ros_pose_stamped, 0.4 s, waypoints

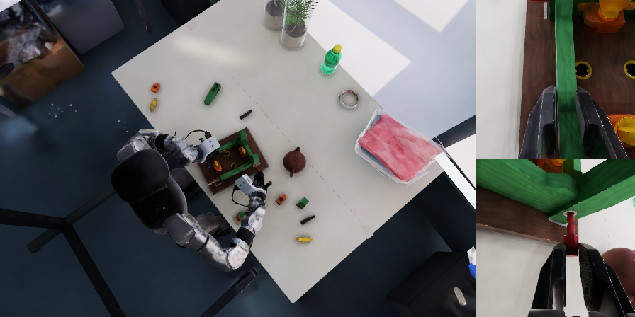R 326 -119 44, 61 62 -49, 69 -13 71, 12. L 259 54 35, 71 -13 -70, -18 -98 0, 14. Camera 107 -282 1257, 15 21 -97, 79 -61 -1
right_pose: {position: {x: 0.3261, y: -0.1189, z: 0.0437}, orientation: {x: 0.557, y: 0.660, z: 0.502, w: 0.040}}
right_gripper: {position: 0.0121}
left_pose: {position: {x: 0.2589, y: 0.0544, z: 0.0346}, orientation: {x: 0.918, y: -0.082, z: 0.387, w: 0.034}}
left_gripper: {position: 0.0142}

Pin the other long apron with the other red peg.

right_pose: {position: {x: 0.3292, y: -0.1149, z: 0.0420}, orientation: {x: 0.558, y: 0.660, z: 0.502, w: 0.040}}
right_gripper: {position: 0.0000}
left_pose: {position: {x: 0.2588, y: 0.0543, z: 0.0346}, orientation: {x: 0.918, y: -0.083, z: 0.387, w: 0.034}}
left_gripper: {position: 0.0000}
